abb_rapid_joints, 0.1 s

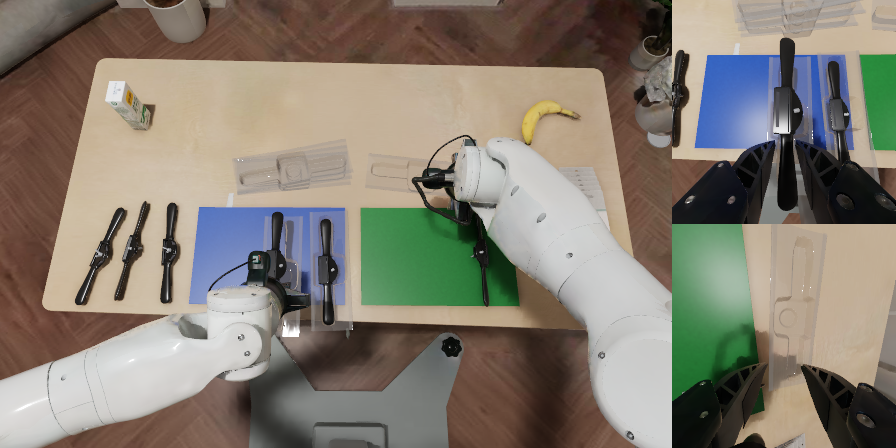R joints 5 -76 -48 -49 50 21 39, 625 -172 81, 33 -2 -94, 94 -1 33, 42. L joints 19 -34 2 -118 -136 17 72, 395 166 91, 34 2 -94, 6 -100 0, 24. Camera 293 32 854, 29 3 -96, 7 -100 -1
T_ROB_R: MoveAbsJ [5.1,-75.6,-48.2,-49.3,49.8,20.6,38.5], vmax, fine, tool0;
T_ROB_R: g_MoveTo 41.8;
T_ROB_L: MoveAbsJ [19.2,-33.6,2.1,-118.4,-136.4,17.2,71.8], vmax, fine, tool0;
T_ROB_L: g_MoveTo 23.6;

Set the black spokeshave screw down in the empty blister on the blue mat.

T_ROB_R: MoveAbsJ [5.5,-75.9,-48.7,-50.4,49.2,20.8,37.6], vmax, fine, tool0;
T_ROB_R: g_MoveTo 42.0;
T_ROB_L: MoveAbsJ [18.9,-33.6,2.5,-118.4,-136.4,17.2,71.7], vmax, fine, tool0;
T_ROB_L: g_MoveTo 0.0;
